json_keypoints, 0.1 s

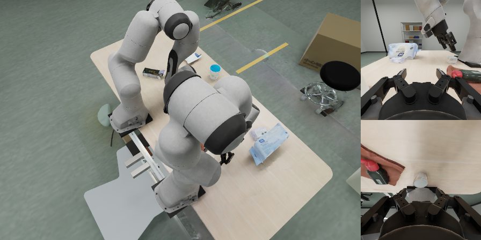R 167 -234 93, -57 -5 -82, 8 -100 1, 85. L 332 -30 63, 3 -99 -15, -100 -3 0, 85. Camera -184 -475 1094, 30 43 -85, 82 -57 0
{"right": {"points": [235.7, -227.6, 191.3, 163.1, -181.8, 92.4, 171.9, -286.3, 93.1]}, "left": {"points": [327.8, 88.1, 81.0, 279.2, -32.2, 63.2, 384.1, -28.7, 63.2]}}

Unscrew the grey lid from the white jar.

{"right": {"points": [236.2, -227.9, 189.0, 162.8, -182.1, 90.8, 172.8, -286.6, 90.6]}, "left": {"points": [328.9, 86.1, 78.8, 280.5, -34.4, 61.9, 385.0, -31.0, 62.2]}}
